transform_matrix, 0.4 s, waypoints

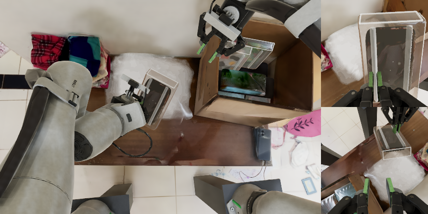R 480 -106 548, -38 36 -85, 67 75 2, 36. L 388 98 392, 42 -36 -83, -56 -83 7, 10. Camera 212 78 1129, 21 -7 -98, -9 -100 5
right matrix: -0.641 0.666 -0.383 0.480 0.560 0.746 0.360 -0.106 0.525 0.016 -0.851 0.548; gripper: 0.036
left matrix: 0.712 -0.560 0.423 0.388 -0.433 -0.825 -0.362 0.098 0.552 0.075 -0.830 0.392; gripper: 0.010

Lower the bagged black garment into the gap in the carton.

right matrix: -0.550 0.696 -0.461 0.471 0.531 0.718 0.450 -0.075 0.645 0.003 -0.764 0.562
left matrix: 0.621 -0.644 0.447 0.398 -0.508 -0.765 -0.396 0.039 0.597 0.019 -0.802 0.440; gripper: 0.000
